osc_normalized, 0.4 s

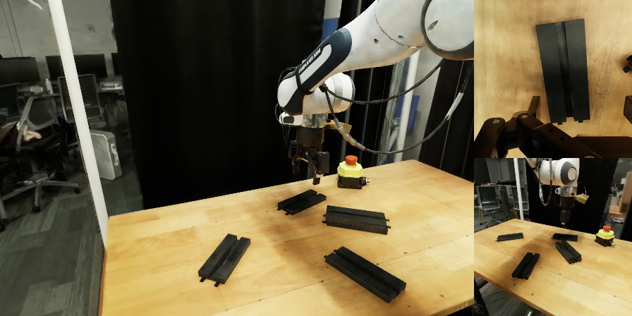R 675 -128 90, 2 2 -100, -100 9 -1, 83. Camera 88 495 480, 79 -51 -35, -55 -83 -3

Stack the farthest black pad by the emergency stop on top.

[0.040, 0.009, -0.073, 0.003, -0.004, 0.101, -0.99]
